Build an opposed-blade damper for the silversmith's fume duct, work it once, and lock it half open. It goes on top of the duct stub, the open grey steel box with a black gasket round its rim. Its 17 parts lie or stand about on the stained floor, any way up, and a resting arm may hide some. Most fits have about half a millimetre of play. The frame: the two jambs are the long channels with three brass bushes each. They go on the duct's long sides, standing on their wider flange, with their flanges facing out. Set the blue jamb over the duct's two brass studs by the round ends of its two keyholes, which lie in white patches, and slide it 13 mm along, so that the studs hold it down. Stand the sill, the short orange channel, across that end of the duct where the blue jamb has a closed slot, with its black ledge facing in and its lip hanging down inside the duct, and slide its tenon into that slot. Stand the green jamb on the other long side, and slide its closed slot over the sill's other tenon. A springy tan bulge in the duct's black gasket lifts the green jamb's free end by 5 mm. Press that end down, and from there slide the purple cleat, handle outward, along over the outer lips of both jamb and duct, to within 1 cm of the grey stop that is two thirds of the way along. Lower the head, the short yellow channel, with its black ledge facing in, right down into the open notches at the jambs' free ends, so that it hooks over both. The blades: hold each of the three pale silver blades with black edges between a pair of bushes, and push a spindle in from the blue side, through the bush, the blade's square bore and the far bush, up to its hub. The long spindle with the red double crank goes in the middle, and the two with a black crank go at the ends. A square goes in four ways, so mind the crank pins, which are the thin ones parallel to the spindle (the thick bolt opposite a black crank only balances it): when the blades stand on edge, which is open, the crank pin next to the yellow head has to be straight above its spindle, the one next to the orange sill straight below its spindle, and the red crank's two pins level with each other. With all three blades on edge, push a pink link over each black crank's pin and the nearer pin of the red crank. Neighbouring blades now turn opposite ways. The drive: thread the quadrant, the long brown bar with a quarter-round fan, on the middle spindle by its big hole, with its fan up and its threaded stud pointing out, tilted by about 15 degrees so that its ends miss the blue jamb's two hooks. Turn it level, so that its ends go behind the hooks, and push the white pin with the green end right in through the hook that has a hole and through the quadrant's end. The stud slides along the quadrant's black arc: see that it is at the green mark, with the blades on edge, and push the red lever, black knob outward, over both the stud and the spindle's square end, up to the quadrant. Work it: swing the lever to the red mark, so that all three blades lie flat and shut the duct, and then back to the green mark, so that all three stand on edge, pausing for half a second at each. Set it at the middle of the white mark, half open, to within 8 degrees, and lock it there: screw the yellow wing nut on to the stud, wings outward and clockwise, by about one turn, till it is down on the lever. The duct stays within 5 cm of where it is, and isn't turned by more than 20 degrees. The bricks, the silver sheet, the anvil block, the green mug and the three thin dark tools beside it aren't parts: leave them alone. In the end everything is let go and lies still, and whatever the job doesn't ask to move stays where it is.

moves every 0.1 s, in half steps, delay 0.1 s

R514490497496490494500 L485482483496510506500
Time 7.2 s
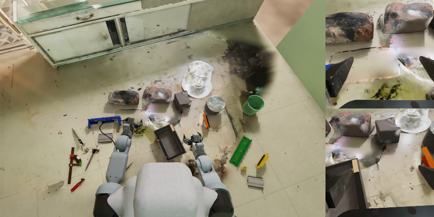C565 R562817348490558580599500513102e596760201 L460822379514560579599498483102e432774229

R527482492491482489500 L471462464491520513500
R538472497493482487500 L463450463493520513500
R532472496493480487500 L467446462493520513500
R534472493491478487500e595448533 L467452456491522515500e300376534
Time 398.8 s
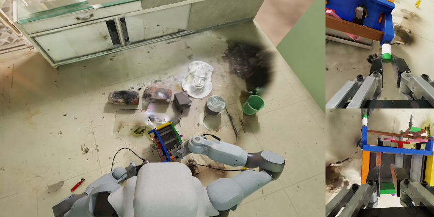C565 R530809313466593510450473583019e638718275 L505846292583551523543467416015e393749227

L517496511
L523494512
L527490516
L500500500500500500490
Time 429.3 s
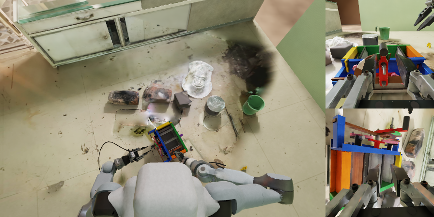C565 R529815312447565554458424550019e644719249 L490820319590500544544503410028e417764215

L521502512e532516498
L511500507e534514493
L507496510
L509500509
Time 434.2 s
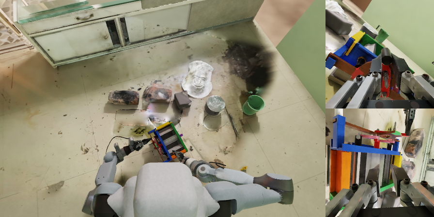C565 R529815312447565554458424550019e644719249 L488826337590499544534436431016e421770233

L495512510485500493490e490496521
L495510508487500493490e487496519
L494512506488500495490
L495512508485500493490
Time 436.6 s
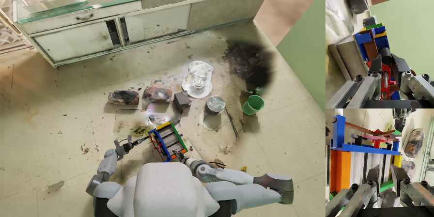C565 R529815312447565554458424550019e644719249 L484840345589499545509402480016e423771254

L498518502485500493490
L498518500485500493490
L498516500488500495490
L498516500488500495490
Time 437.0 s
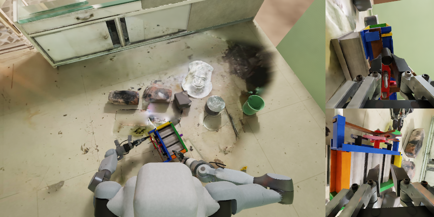C565 R529815312447565554458424550019e644719249 L484842346589499545504401490016e425771258

L500518500485500493490e504496528
L500518500483500493490e504496530
L500518498483502493490
L500514498488500495490
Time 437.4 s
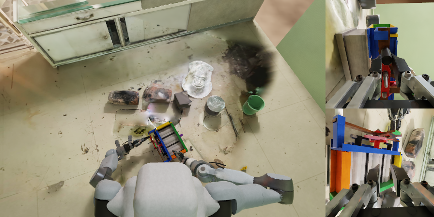C565 R529815312447565554458424550019e644719249 L484845346589499545499400500016e426771262

L500510498494500498490
L500504500
hold
hold
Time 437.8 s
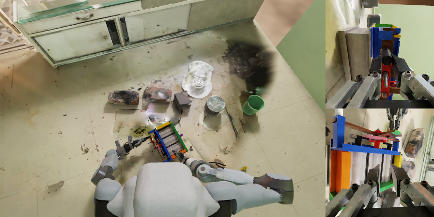C565 R529815312447565554458424550019e644719249 L484846346589499545498400503016e427771264

hold
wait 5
L500496498506500504490
L500490498512500505490
L500486498515500507490
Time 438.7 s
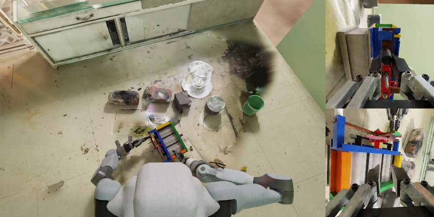C565 R529815312447565554458424550019e644719249 L484845346589499545500400498016e426771263

L500490498508500505490
L502490498508500505490
L502486498512500505490
L502484498514500505490
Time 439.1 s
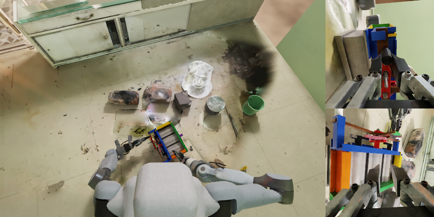C565 R529815312447565554458424550019e644719249 L484843346589500545504401491016e423770260

L502488498510500503490e481494493
L502488496510500505490e477492492
L504486494513502507490
L504484496515502507490
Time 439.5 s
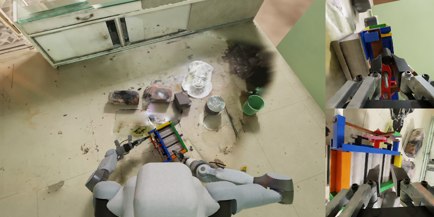C565 R529815312447565554458424550019e644719249 L484841346589499546508402482016e420770257

L502484496515500507490
L502486496510500505490
L504486494510500505490
L504484494515502507490
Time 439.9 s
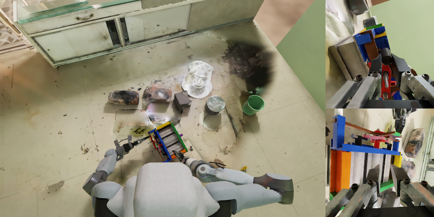C565 R529815312447565554458424550019e644719249 L484838345589499546513404474016e418769254

L504484494517502507490
L503484492515500507490
L504488494510500505490
L503488492510500505490
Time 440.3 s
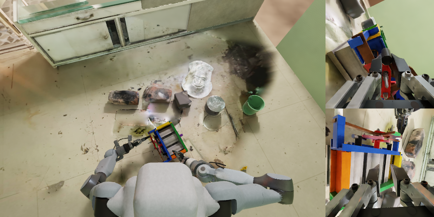C565 R529815312447565554458424550019e644719249 L485836344589499546517408465016e415768251

L503486492513502507490
L505484492515502507490
L505484490515502507490
L503488492512500505490
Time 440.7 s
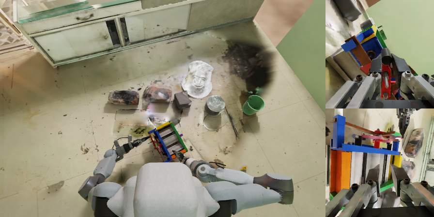C565 R529815312447565554458424550019e644719249 L486833343589499545522413456016e413767249

L503488492512500505490
L503488490513500507490e483490491
L505486490515502507490e481488491
L505486488515502507490
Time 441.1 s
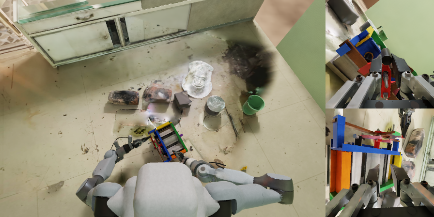C565 R529815312447565554458424550019e644719249 L486831342589499545526419447016e411766246

L505490490510500505490
L505490490510500505490
L505488488513502507490
L505488488515502507490
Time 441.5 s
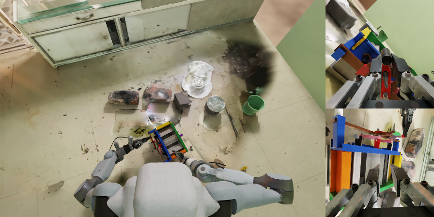C565 R529815312447565554458424550019e644719249 L487829340589499545530425440016e409765244

L505488488515502507490
L505490490510500505490
L505490488510500505490
L505490488513500507490
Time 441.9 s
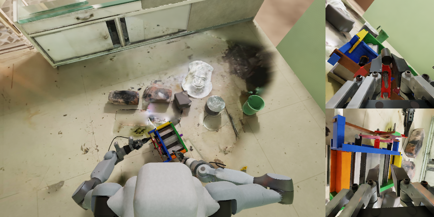C565 R529815312447565554458424550019e644719249 L488827339589499545533433434016e408764242

L507490485515502507490
L507490485515502507490
L505492488510500505490
L505492488510500505490
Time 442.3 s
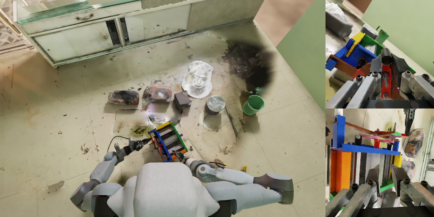C565 R529815312447565554458424550019e644719249 L489825337589499545536441428016e406763240

L507492485513502507490
L507490485515502507490
L507492485515500507490
L505494488510500505490
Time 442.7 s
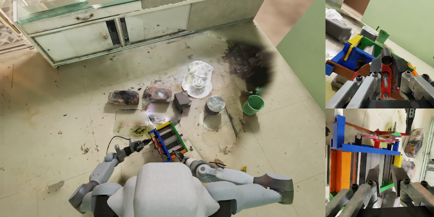C565 R529815312447565554458424550019e644719249 L490824335589499545539451422016e405762238

L505494488510502505490
L507494485513502507490
L507494483513500507490
L507494483513500507490
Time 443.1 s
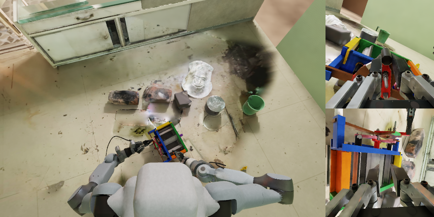C565 R529815312447565554458424550019e644719249 L491822333589499545541460418016e404761236

L507494485511502507490
L507496485511502507490
L507496483513500507490
L507496483513500507490
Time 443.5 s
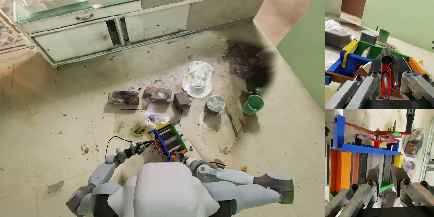C565 R529815312447565554458424550019e644719249 L492821330589499545543470415016e404761234

L507496483513502507490e510504477
L505496486510502505490e514506477
L505498486510500505490
L507498483513500507490
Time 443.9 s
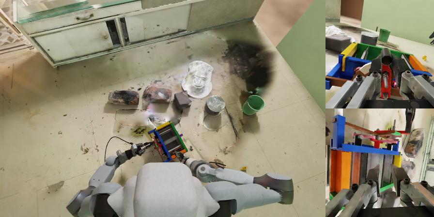C565 R529815312447565554458424550019e644719249 L493821328590500544544480412016e405761230

L509498483513500507490
L509498483513500507490e516506475
L507498485510502505490e522510474
L505500486510500503490
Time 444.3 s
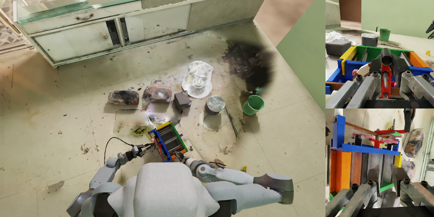C565 R529815312447565554458424550019e644719249 L495820326589500545545490411016e406761227

L507500483512500505490
L509500481513500507490
L509500481513502507490e524508472
L507500485510502505490e530512472
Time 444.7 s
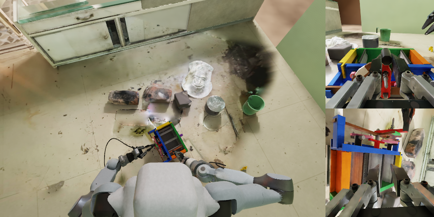C565 R529815312447565554458424550019e644719249 L496820323590500544544502410016e409762224

L503500492
L502500494
L502500496
L502500496
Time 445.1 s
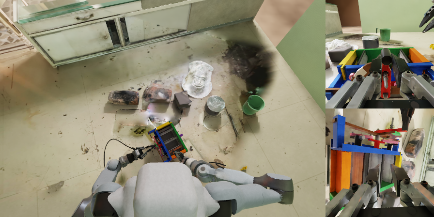C565 R529815312447565554458424550019e644719249 L496820322590499544544504410016e412763221

L502502496
L502502496
L502500496
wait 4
L498502504494500498490
L495502510488500495490
L495502510488500495490
L495502510488500495490e516510499
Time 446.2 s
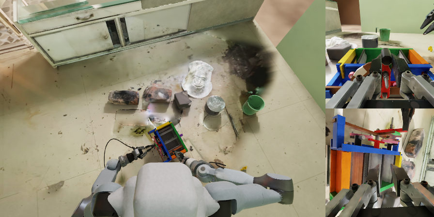C565 R529815312447565554458424550019e644719249 L496820323590500545545497410016e412764222

L493502513485500493490e520512496
L491502513487498493490
L491504513488498495490
L491504517485498493490
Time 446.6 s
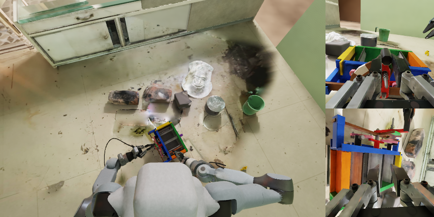C565 R529815312447565554458424550019e644719249 L495820325590500545544486411016e414765222

L491504517485500493490
L491504517485500493490
L493504513490500497490e510508505
L493504513490498497490e510508503
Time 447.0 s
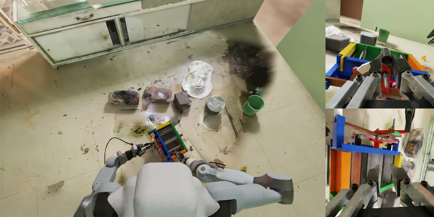C565 R529815312447565554458424550019e644719249 L493821328590500544543476413016e414766224

L491506515487498493490
L491508517485498491490
L491508517485498493490
L495506512490498497490
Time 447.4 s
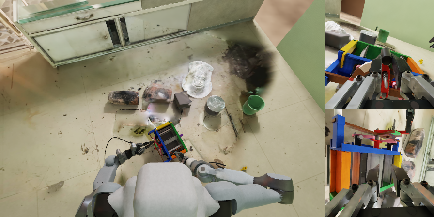C565 R529815312447565554458424550019e644719249 L492821330589499545542466416016e415767226

L495506512490500495490
L493508515487500493490
L491510517485498493490
L491510517485498493490
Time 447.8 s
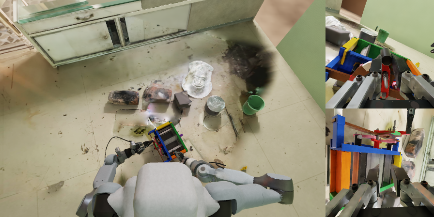C565 R529815312447565554458424550019e644719249 L491822332590499544540457419016e416767228

L495508512490498497490
L495508512490498497490
L493510515486498495490
L491512517483500493490
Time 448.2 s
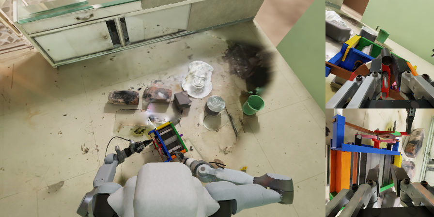C565 R529815312447565554458424550019e644719249 L490823334589500545538448423016e416768230

L491512515485500493490
L493510511490498495490
L495510512490498495490
L495512514486498495490
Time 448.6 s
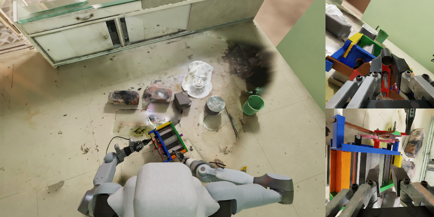C565 R529815312447565554458424550019e644719249 L489825336589499545535440428016e417768233

L493514515485498493490
L493514515485498493490
L495512510490500495490e493498519
L498508506e491496513
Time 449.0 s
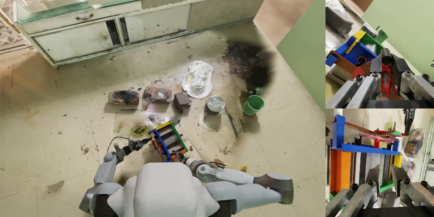C565 R529815312447565554458424550019e644719249 L488826338589498545532432434016e417769235

L498506504
L498504504
L498504504
L498504502
L498504502
L498504502
L498504502
L498504502
L498504502
R528508496498502498518 L498502500500500500540
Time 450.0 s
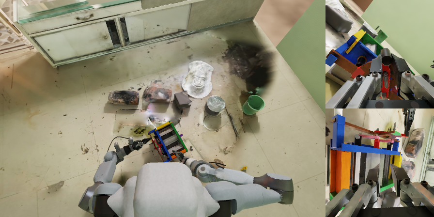C565 R529815312447565554458424550019e645718249 L488826338589498545532432434016e416769236

R555514490494502494518 L500500498500500498540
R575522488491504491513 L500498500502500498540
R572518492491504493500 L498494504502498500531
R570518493491504493500 L492494505502498500518
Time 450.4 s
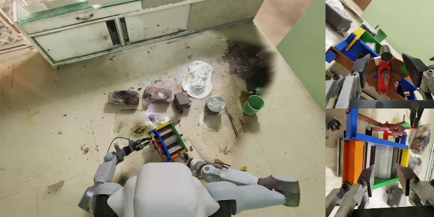C565 R540818310451570551456429555037e647711247 L488827337590498544531432434062e416769236

R572518492491504493500 L484494499502500500509
R572518492491504493500 L467496493
R574518492491504491500 L455496487
R568516495493504492500 L461468491e460474481
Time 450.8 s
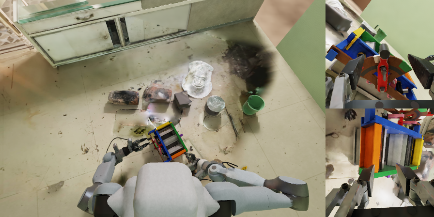C565 R554822307456576547454435561037e648703244 L484827334590498544531432434071e413767235

R564516495493504492500 L474438496e450466470
R548512496496502494500 L490438499
R550512496496502494500 L502434500512506503500
R560514495494504494500 L506426506521510510500
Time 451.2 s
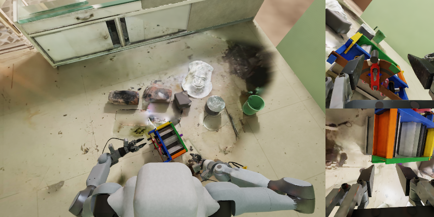C565 R564825305459579545453440565037e649697243 L481818333590499543531433432071e407762231

R548510498496502494500 L503440510519508509500
R548510498496502494500 L507456508523512508500
R558514494494504494500 L508468505527516514500
R578520494491504491500 L507464512533516515500
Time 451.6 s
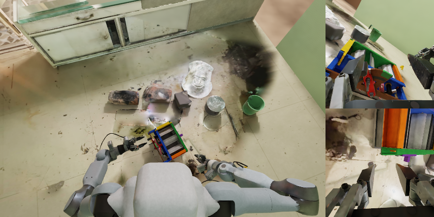C565 R574828304463583542453444568037e649693241 L482809333594501534530447420071e402759232

R576518492491504491500 L509466509533518515500
R576516494491504493500 L511470507531518516500e477484536
R574518492491504493500 L509466509531518516500e475480536
R578518494491504491500 L511470507531518516500
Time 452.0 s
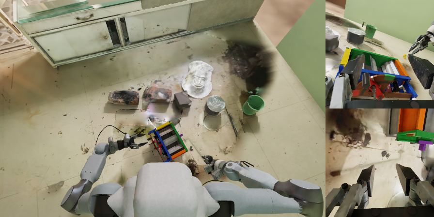C565 R588831302467587537452451573037e649689240 L484805333597507522523470408071e399756238

R576518494491504491500 L511470507531518516500
R576516494491504491500 L511470507531518516500
R576516494491504493500 L511468507533518515500
R576516494493504492500 L511468507533518515500
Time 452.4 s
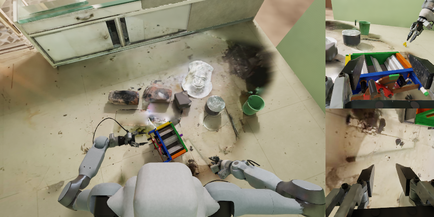C565 R601835299472591531451459577037e649687240 L487801333598515512513493401071e395753244

R578518494493504490500 L511468507531518516500e476474532
R575518490491504491500 L511466507531518516500e477472534
R576516492491504491500 L511468507533520515500
R578516494491504493500 L508476505521512508500
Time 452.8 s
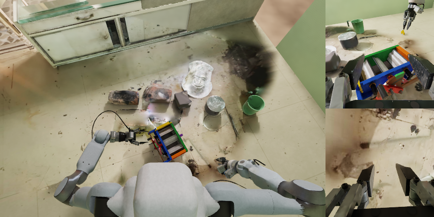C565 R615839297478594526451466580037e649687240 L489797333597525503499515401071e392750248

R578516494491504493500 L504486506506504502500
R578518494491506491500 L500496502
R572518494491504493500 L500494504
R570516493491504493500 L500494504e490488507
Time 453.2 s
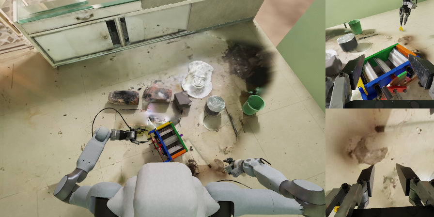C565 R629842294483596520452474584037e649688240 L489796333596526502497517401071e392749250

R574516494493504490500 L500494504e490488507
R572516494493504492500 L498496504
R574518492491504493500 L500496504
R576518492491504491500
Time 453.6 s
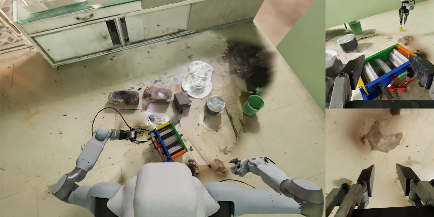C565 R643846292488598515453482586037e649691241 L489795334597526502497517402071e391748251

R574516494491504493500
R570516495491504493500
R570514497493504492500
R560512495494504494500
